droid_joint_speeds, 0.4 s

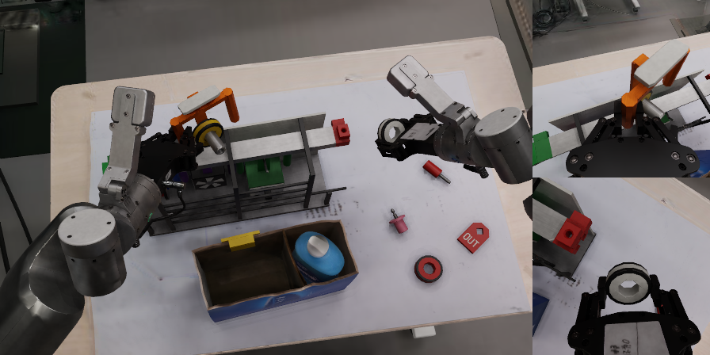R joints 58 61 -60 -91 60 54 15, 541 -278 187, 50 29 -82, 56 -83 5, 48. L joints -41 32 41 -114 -93 46 55, 532 63 296, 78 -34 -53, -32 -94 14, 14. Camera 175 -16 1030, 35 -5 -93, -13 -99 0

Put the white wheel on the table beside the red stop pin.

[0.49, -0.70, -0.86, 1.09, -0.80, 0.17, 0.93, 0.95, 0.00, 0.00, 0.00, 0.00, 0.00, 0.00, 0.00, 1.00]
